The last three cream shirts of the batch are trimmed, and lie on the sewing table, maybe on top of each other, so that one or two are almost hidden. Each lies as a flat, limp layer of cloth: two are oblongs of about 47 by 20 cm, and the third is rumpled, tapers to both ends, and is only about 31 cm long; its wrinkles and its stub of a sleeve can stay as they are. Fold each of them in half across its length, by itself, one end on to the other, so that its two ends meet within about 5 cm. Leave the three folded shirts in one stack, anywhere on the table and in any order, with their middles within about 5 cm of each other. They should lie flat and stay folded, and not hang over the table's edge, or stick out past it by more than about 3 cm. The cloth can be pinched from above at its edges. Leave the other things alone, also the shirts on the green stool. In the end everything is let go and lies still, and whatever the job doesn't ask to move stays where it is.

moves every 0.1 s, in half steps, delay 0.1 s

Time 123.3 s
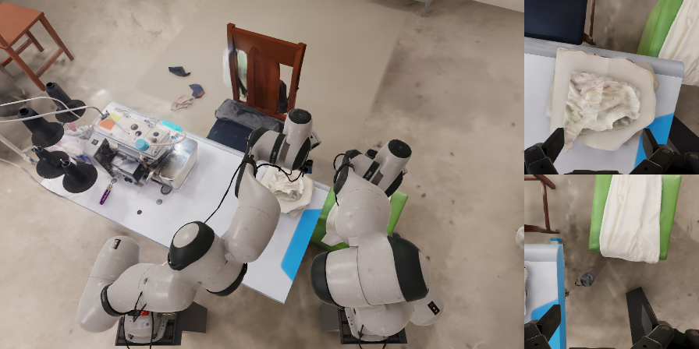C563 R592787371497600504591504458090e548662276 L524781393499600499596500471089e463698291

L503500505
L503500505
L504500503
hold
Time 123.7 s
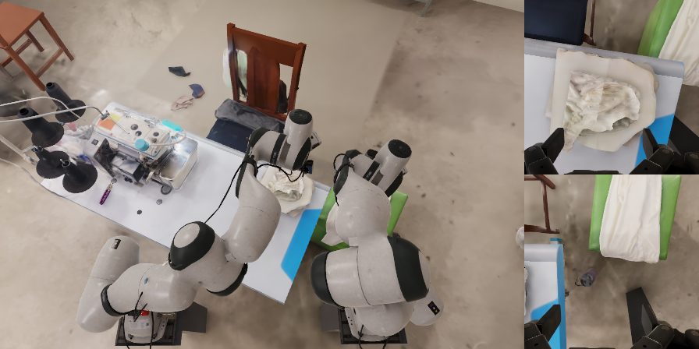C563 R592787371497600504591504458090e548662276 L524781393499600500596501471089e464698291

hold
hold
hold
hold
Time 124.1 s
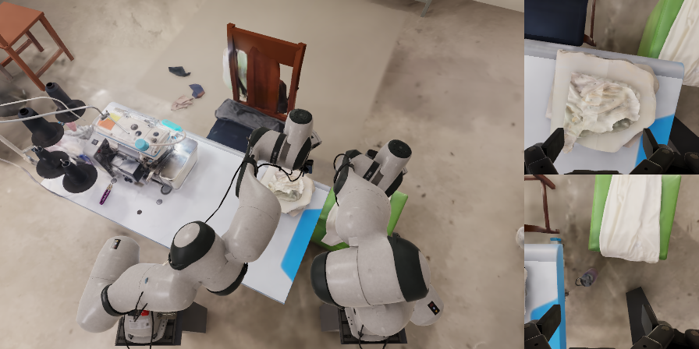C563 R592787371497600504591504458090e548662276 L524781393499600500596501471089e464698291

hold
hold
hold
hold
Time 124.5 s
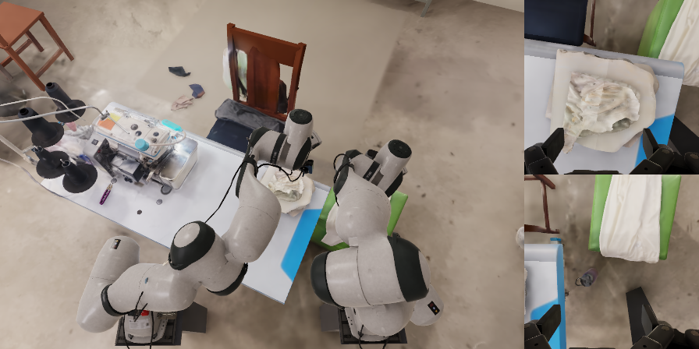C563 R592787371497600504591504458090e548662276 L524781393499600500596501471089e464698291

hold
hold
hold
hold
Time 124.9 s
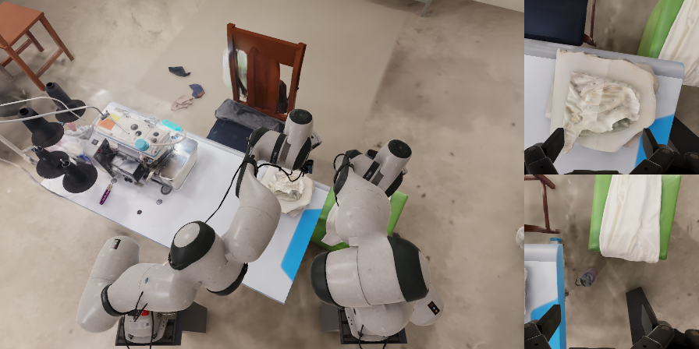C563 R592787371497600504591504458090e548662276 L524781393499600500596501471089e464698291

done
